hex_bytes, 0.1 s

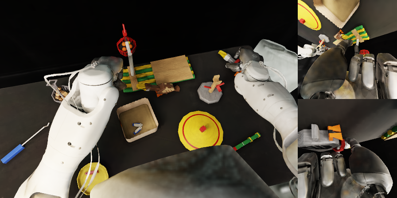R 374 769 538, -10 90 42, -73 22 -64, 37, tips -57 -67 201, -53 -113 201, -28 -75 100, -8 -78 94, 10 -86 82. L -91 621 356, 13 99 10, -32 -5 94, 14, tips -44 84 192, -43 105 192, -26 77 97, -6 80 93, 13 86 84. Camera 788, 0 91 42, 100 0 0

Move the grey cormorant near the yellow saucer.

8008008008008008009F5800800800800800800800800800800800800800800800800800800800800800D7E800800800800800800800800800800800800800800800
